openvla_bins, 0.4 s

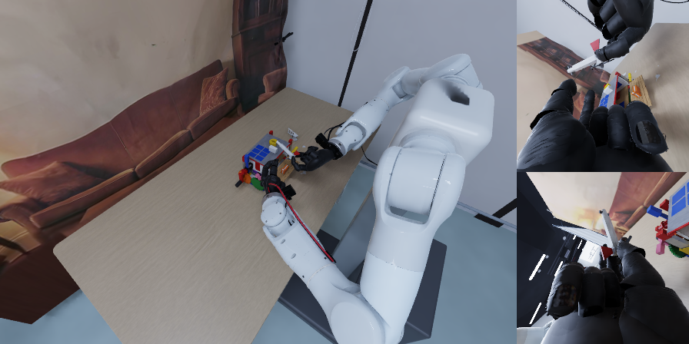R 126 -55 868, -92 4 40, 33 -50 80, 12, tips 13 -137 185, 8 -159 187, -6 -136 119, 4 -135 105, 26 -135 103. L 63 -39 855, 11 -99 5, -21 3 98, 32, tips 13 132 192, 17 175 190, -2 143 106, 14 142 90, 40 133 86. Camera 843, 0 -67 -75

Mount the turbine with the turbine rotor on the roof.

128 129 128 128 128 128 0 128 128 128 128 128 128 128 128 128 128 128 128 128 128 128 131 124 128 128 129 125 95 128 128 128 128 128 128 128 128 128 128 128 128 128 128 128
